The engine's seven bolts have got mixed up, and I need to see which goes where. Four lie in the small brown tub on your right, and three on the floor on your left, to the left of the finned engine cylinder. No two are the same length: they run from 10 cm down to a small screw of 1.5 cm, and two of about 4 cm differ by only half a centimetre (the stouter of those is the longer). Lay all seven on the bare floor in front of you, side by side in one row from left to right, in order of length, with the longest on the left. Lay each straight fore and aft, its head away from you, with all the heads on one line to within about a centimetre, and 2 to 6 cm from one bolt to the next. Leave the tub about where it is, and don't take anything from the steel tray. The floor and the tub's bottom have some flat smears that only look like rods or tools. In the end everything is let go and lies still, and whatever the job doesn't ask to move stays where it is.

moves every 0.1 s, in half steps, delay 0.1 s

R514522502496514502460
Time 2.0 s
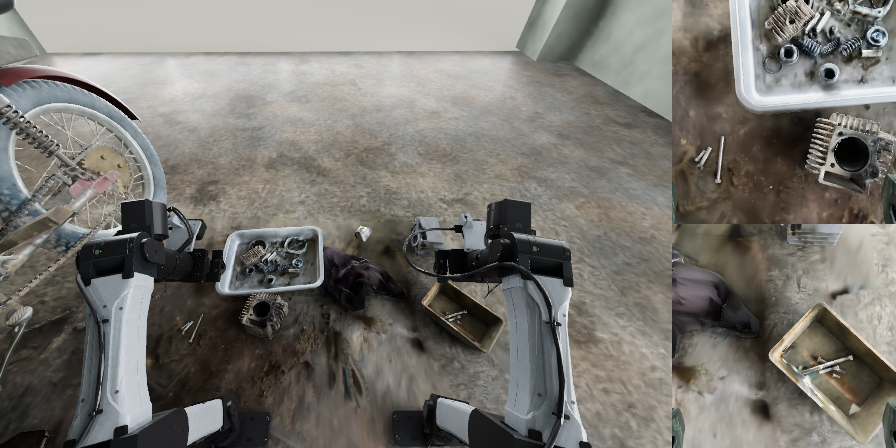C550 R572635330500589546600501499098 L423635332500588547600501500098

R530544503492528503460
R542562505487540505460
R552566506487550505460
R556570506485554504471
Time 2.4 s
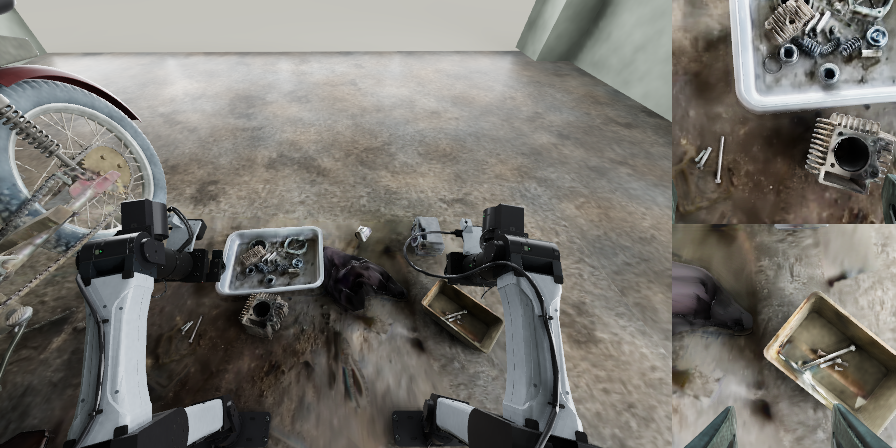C550 R575642331503591541599502488037 L423635332500588547600501500098

R558570504485558506490
R558570504487558507500
R558570504489558509500
R556570502489558509500
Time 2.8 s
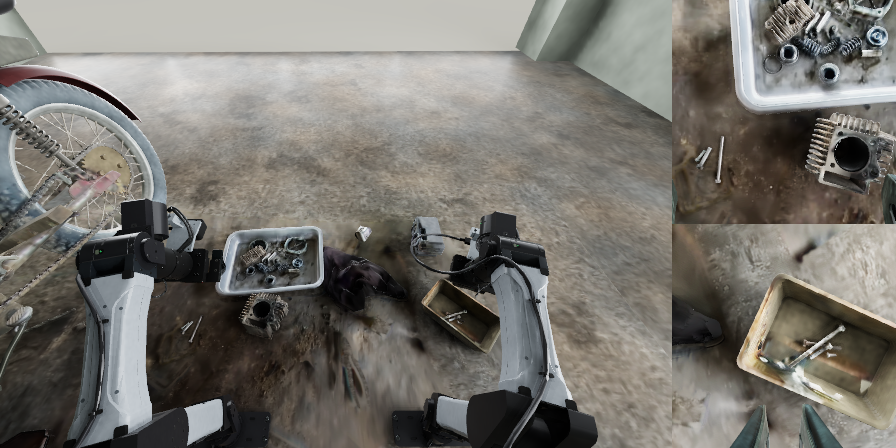C550 R582654332509594532593504463018 L423635332500588547600501500098

R554572502489558509500
R552572502489558511500
R550574501491558511500
R548576501491558511500
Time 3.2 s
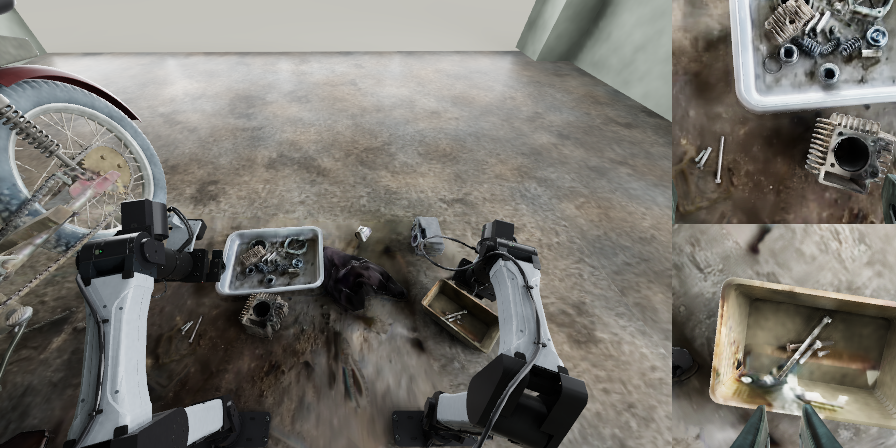C550 R590667333511597523579506439018 L423635332500588547600501500098

R544576501493558513500
R538578500493560513500
R532578499495558513500
R520554498495542510500
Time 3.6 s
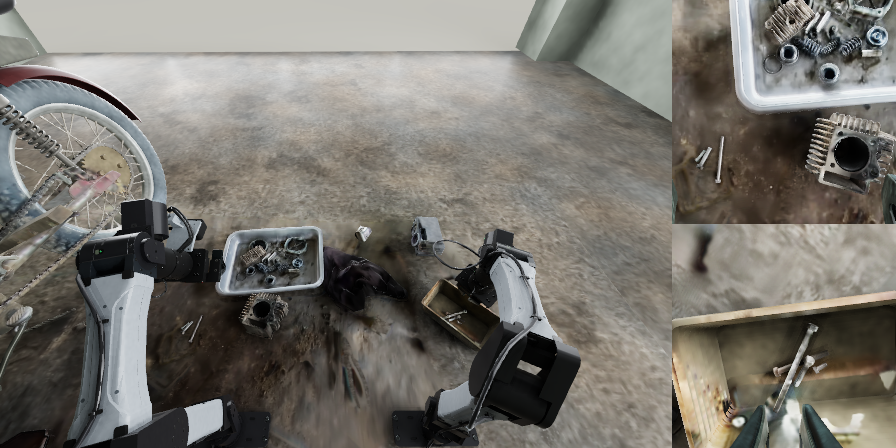C550 R596680334509598515559507420018 L423635332500588547600501500098

R513548495497538510500
R508544499499536508500
R506548499499536510500
R504536496499528508500
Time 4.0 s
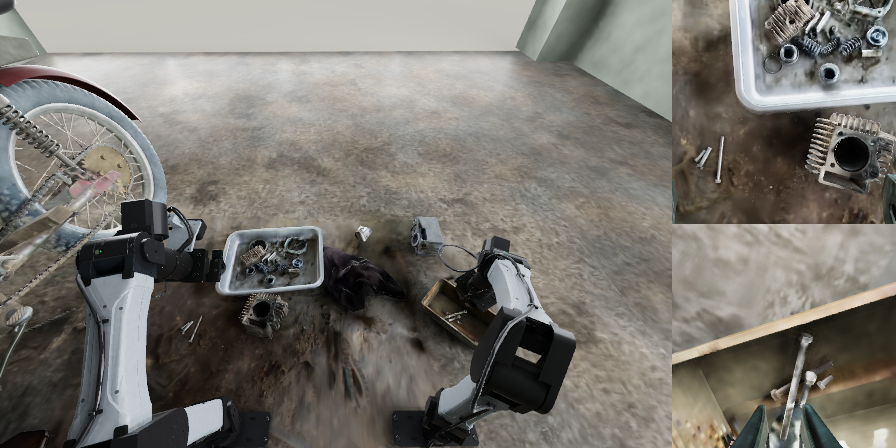C550 R598688334508599512544507410018 L423635332500588547600501500098

R504528498499524508500
R504524500501522506500
R504526500499520506500
R502526496499518506500
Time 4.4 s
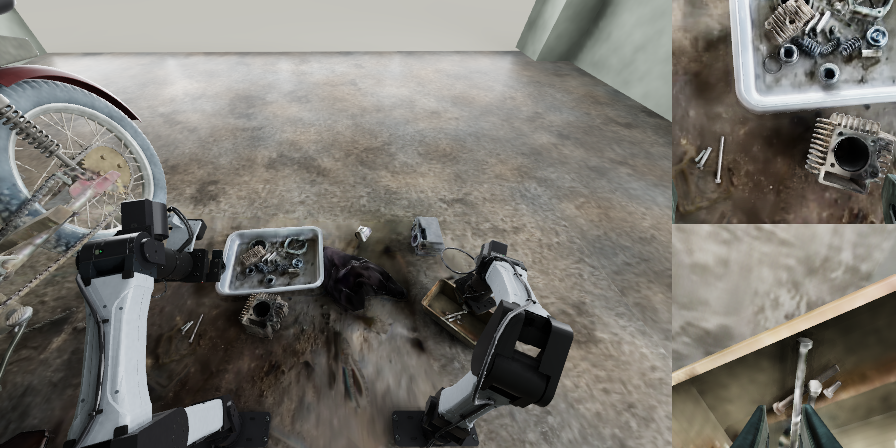C550 R598692334506599511534508406018 L423635332500588547600501500098

R504522498500516504500
R504522498500512504500
R504522498500508502500
R504520498500506502500
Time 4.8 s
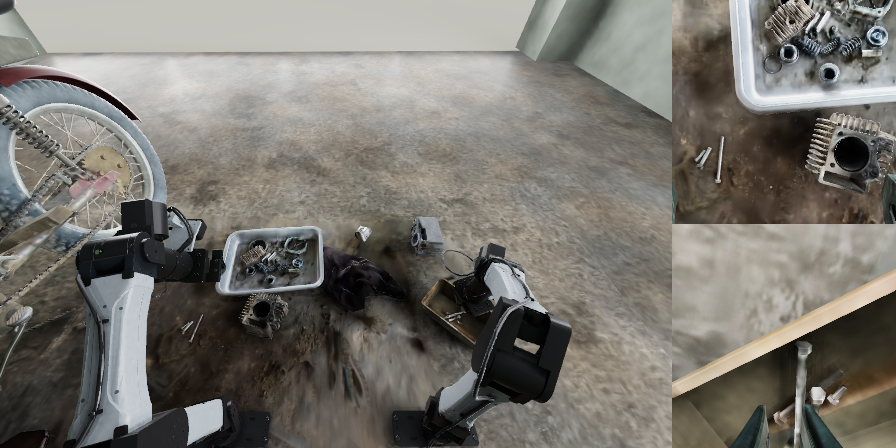C550 R598696334505599510529508405018 L423635332500588547600501500098

R504514498
R506508499
R506506499
R506506499
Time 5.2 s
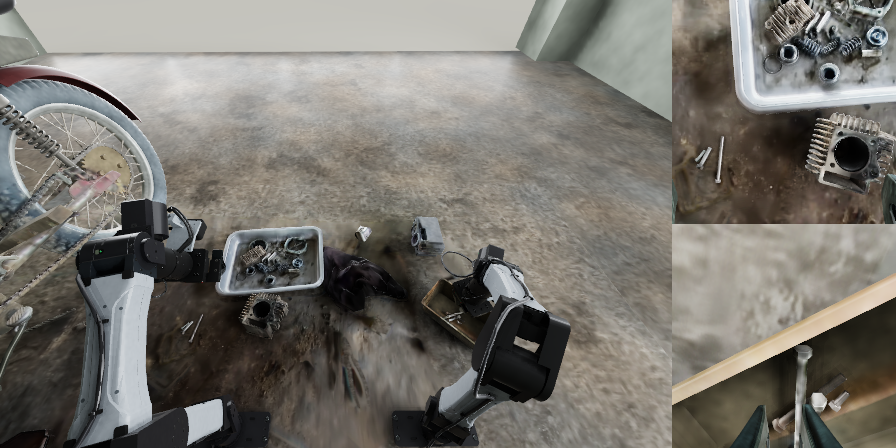C550 R598697333504599510528508404018 L423635332500588547600501500098

R504506498
R500504500
hold
hold
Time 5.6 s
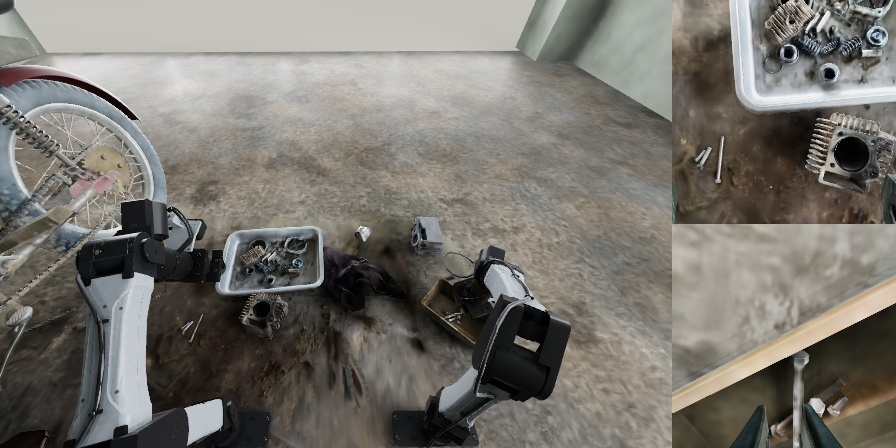C550 R598698333504599510526508404018 L423635332500588547600501500098

hold
R504510498498502502500 L490512497496484500460
R510520499494506503500 L480524496492468497460
R508516499494504503500 L471532493492454497460
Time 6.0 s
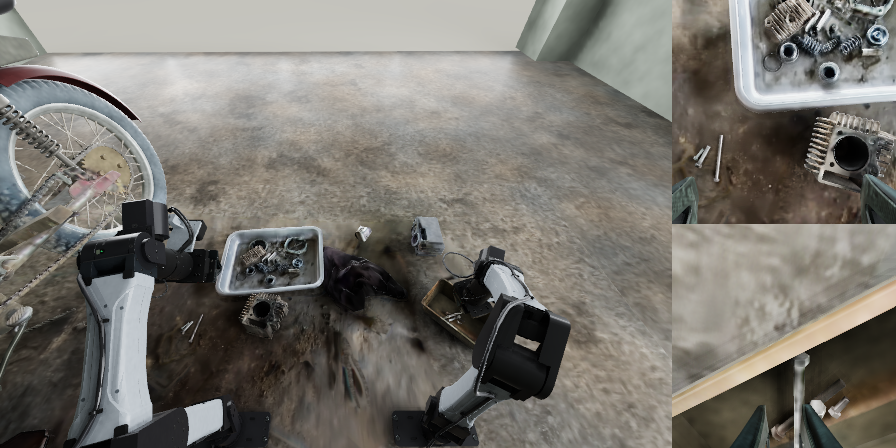C550 R599699333503600509526508404018 L422636331499589545600500503068

R506504503 L464532494492446497472
R505490509 L462532494492444497483
R507488509 L462528494494442497500
R507488509 L462532496494442495500
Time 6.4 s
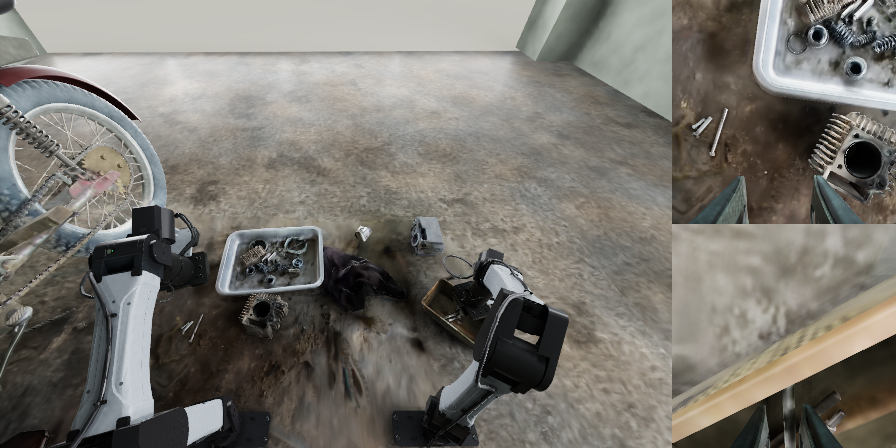C550 R599702332502600506524505403018 L418642330491592538597499526032

R507488509 L460534496494440495500
R505502507500500500500 L460534496494440495500
R502520500494500503500 L458534495494438495500
R497534494489500505500 L458532495497438494500
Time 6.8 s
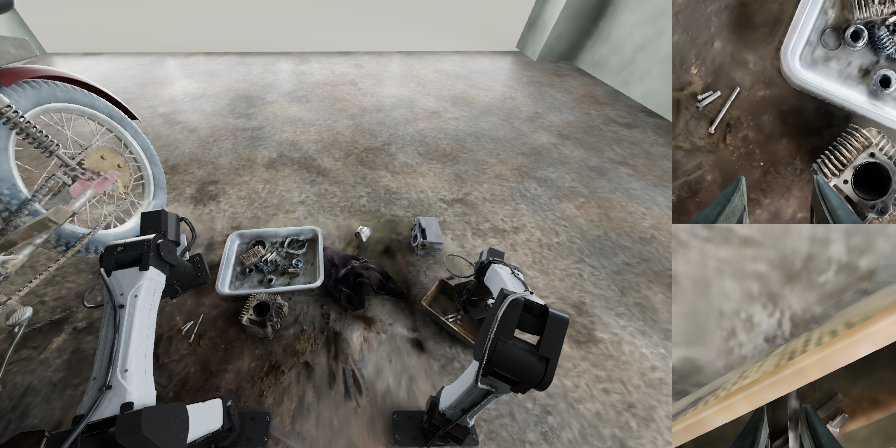C550 R599701333502600506524505403018 L414648329485594529586498550032

R495538491487500507500 L458532493497438494500
R497526494492500503500 L458532493497440494500
R498518496494500501500 L460534494497440494500
R497516494 L460536494499440494500
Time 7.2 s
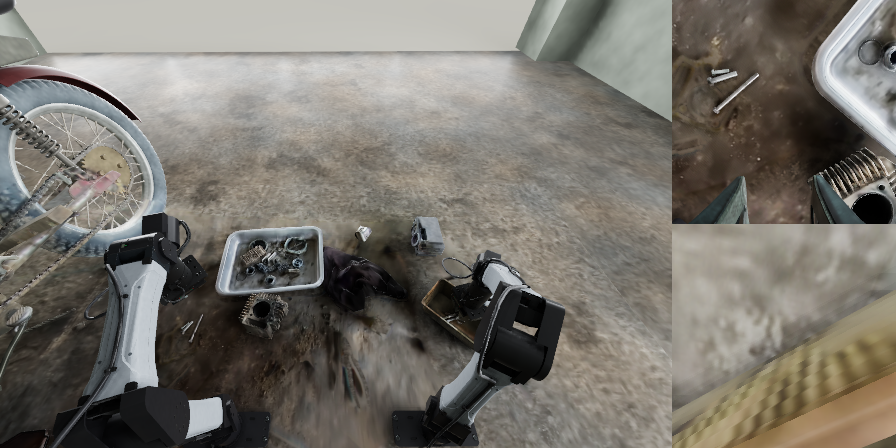C550 R599706332499600501524501403018 L410654327482596521569497573031

R497516494 L460534494499440494500
R497516494 L462534494499440492500
R497516494 L462534494501440492500
R497516494 L464538494501442492500
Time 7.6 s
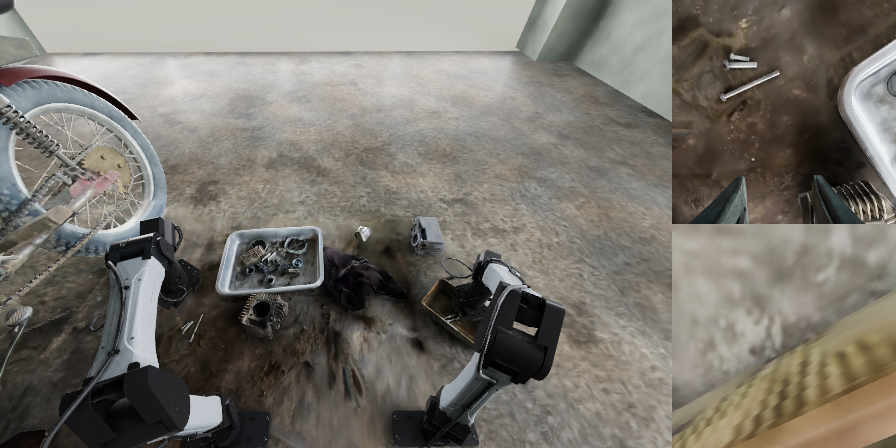C550 R599706332499600501524501403018 L405660326482598513545497589031

R497514494 L466538494501442492500
R497514494 L468538495501442490500
R497516494 L470538495503442490500
R496516496 L472538495505442490500
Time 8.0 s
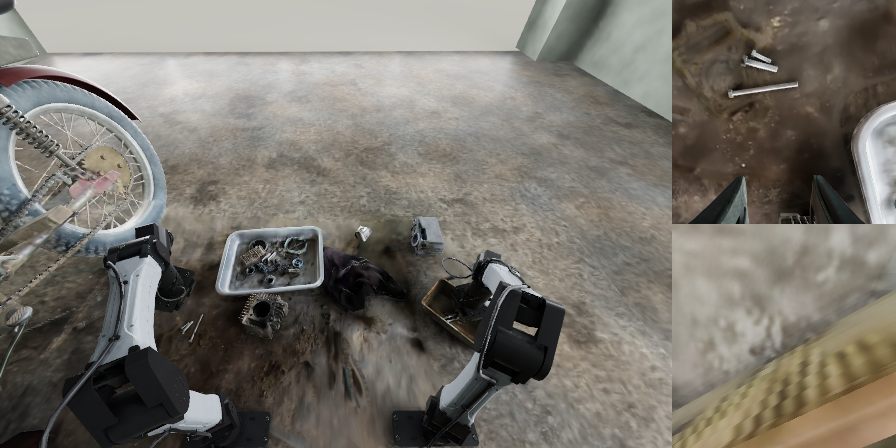C550 R599706332499600501524501403018 L400666325483598507519496598031

R497516494 L476540495505442489500
R497514494496500502482 L478542498505442489500
R497516494496500502482 L480542498505442487500
R496516498496500504495 L482544498507442487500
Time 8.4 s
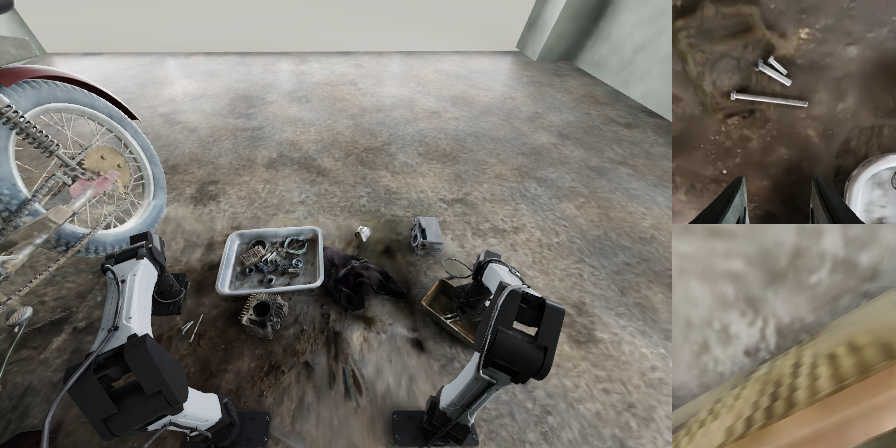C550 R599706331500600500524500403006 L396672324486599504491495599031

R494514497496500504495 L482544498507442489500
R494514497496500504495 L486544496507442489500
R494514497 L488546497507442489500
R494514497 L492546499509440489500
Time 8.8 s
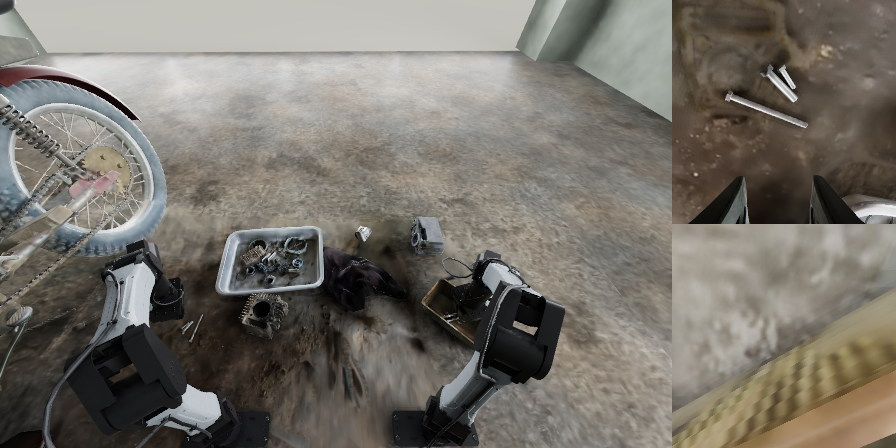C550 R599706331500600500523500403006 L393679324490599504464493593031

R494514497 L496546500509440489500
R494514497 L500546500509440489500
R494514497 L500548500509440489500
R494514497 L500548498511440489500
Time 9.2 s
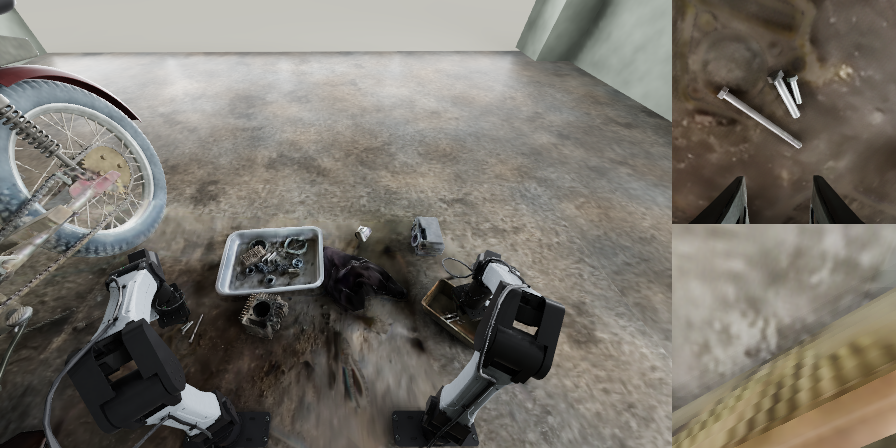C550 R599706331500600500523500403006 L392686324492599506440490579031

R494514497 L500544498509444491500
R494514497 L502532498507456493500
R494514497 L500526500507462493500
R494514497 L500524500507468495500
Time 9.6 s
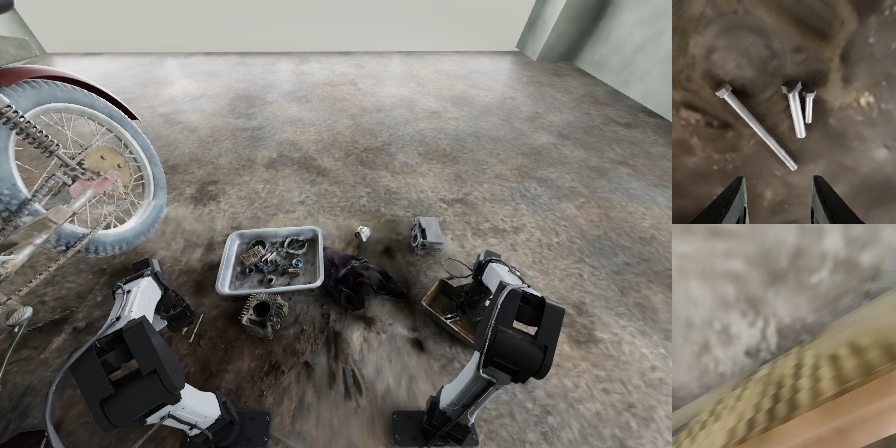C550 R599706331500600500523500403006 L392693323493599508422489562031

R494514497 L500524500505470494500
R494514497 L500522498505472494500
R494514497 L498516500504478496500
R494514497 L498516500502484496500
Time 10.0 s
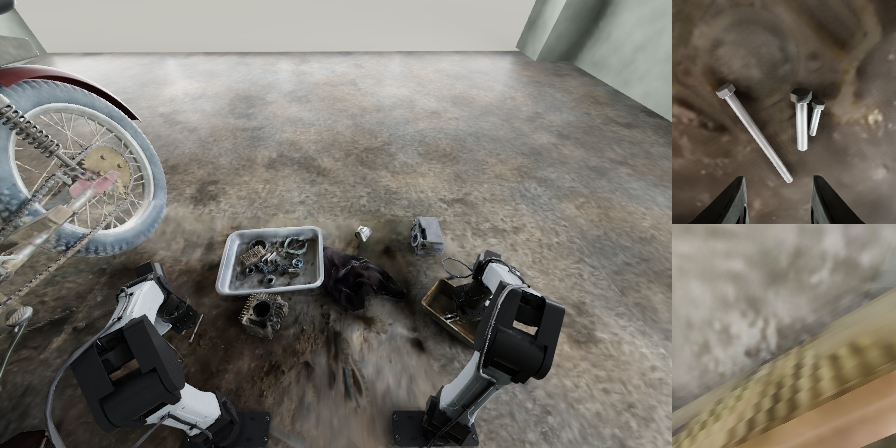C550 R599706331500600500523500403006 L392696323492599510415488551031

R494514497 L498518500502490496500
R494514497 L498518500500494498500
R494514497 L498514498
R494514497 L498508500
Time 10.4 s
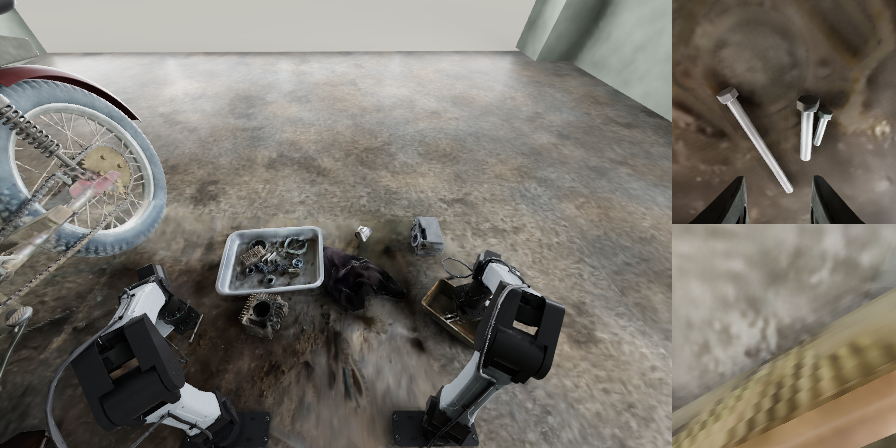C550 R599706331500600500523500403006 L392698323493599510413489548031

R494514497 L498504502
R494514497 L498504502
R494514497 L498504502
R494514497
R494514495
